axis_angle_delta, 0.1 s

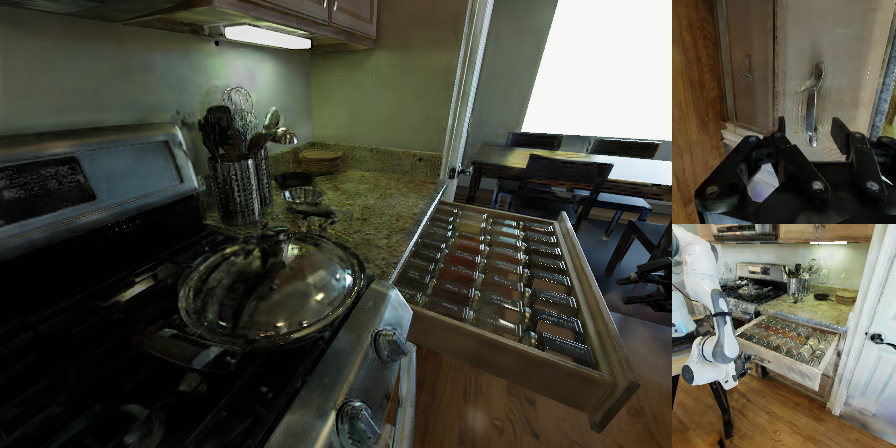R 330 -386 -102, 70 49 -52, 43 29 85, 52. Camera 196 483 358, 79 -42 -46, -47 -88 -1

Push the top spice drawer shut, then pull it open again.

position: 0.3 -0.5 -0.2; rotation: -0.21 -0.83 -0.51 2.4; gripper: 5.2
